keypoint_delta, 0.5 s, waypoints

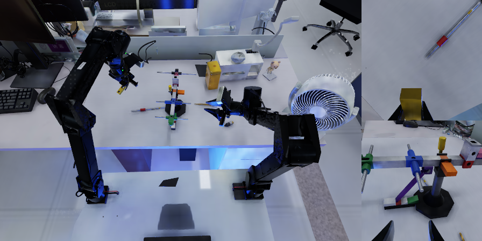R 106 683 514, -92 26 31, 29 -9 95, 31. L -242 619 587, -4 98 20, 77 16 -61, 15. Camera 835, -1 84 54, 100 1 0

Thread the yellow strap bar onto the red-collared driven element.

R489502484490445497494445505 L584518500568485488607496482
